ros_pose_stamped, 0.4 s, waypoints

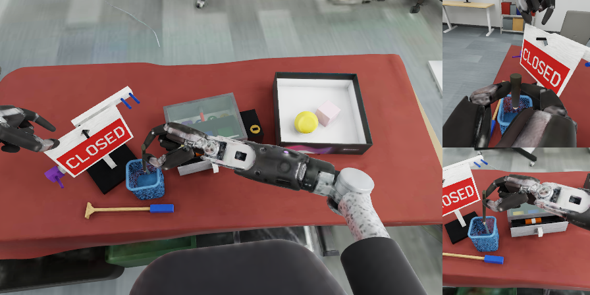R 400 115 213, -4 95 -31, 100 6 5, 13, tips 19 19 140, 20 58 143, 4 36 88, -12 31 84, -31 31 83. L 438 285 266, 14 -64 -75, 92 37 -14, 29, tips 14 18 140, 13 70 146, 15 37 84, 30 31 80, 47 27 75. Camera 98 -6 766, 46 -7 -89, -16 -99 -1
right_pose: {position: {x: 0.4005, y: 0.1154, z: 0.2129}, orientation: {x: -0.547, y: -0.598, z: -0.416, w: 0.413}}
right_gripper: {position: 0.0125}
right_thumb: {thumb_x: 0.0190, thumb_y: 0.0188, thumb_z: 0.1405}
right_index: {index_x: 0.0198, index_y: 0.0584, index_z: 0.1433}
right_middle: {middle_x: 0.0043, middle_y: 0.0362, middle_z: 0.0876}
right_ring: {ring_x: -0.0122, ring_y: 0.0308, ring_z: 0.0841}
right_little: {little_x: -0.0307, little_y: 0.0305, little_z: 0.0829}
left_pose: {position: {x: 0.4380, y: 0.2851, z: 0.2664}, orientation: {x: 0.505, y: 0.788, z: -0.248, w: 0.250}}
left_gripper: {position: 0.0289}
left_thumb: {thumb_x: 0.0136, thumb_y: 0.0178, thumb_z: 0.1403}
left_index: {index_x: 0.0128, index_y: 0.0705, index_z: 0.1459}
left_middle: {middle_x: 0.0145, middle_y: 0.0370, middle_z: 0.0840}
left_ring: {ring_x: 0.0297, ring_y: 0.0307, ring_z: 0.0800}
left_little: {little_x: 0.0467, little_y: 0.0270, little_z: 0.0751}

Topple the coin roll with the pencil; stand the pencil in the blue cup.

right_pose: {position: {x: 0.4045, y: 0.1167, z: 0.1888}, orientation: {x: -0.563, y: -0.582, z: -0.413, w: 0.416}}
right_gripper: {position: 0.0000}
right_thumb: {thumb_x: 0.0190, thumb_y: 0.0186, thumb_z: 0.1405}
left_pose: {position: {x: 0.4380, y: 0.2851, z: 0.2663}, orientation: {x: 0.505, y: 0.788, z: -0.248, w: 0.251}}
left_gripper: {position: 0.0347}
left_thumb: {thumb_x: 0.0136, thumb_y: 0.0182, thumb_z: 0.1403}
left_index: {index_x: 0.0128, index_y: 0.0701, index_z: 0.1458}
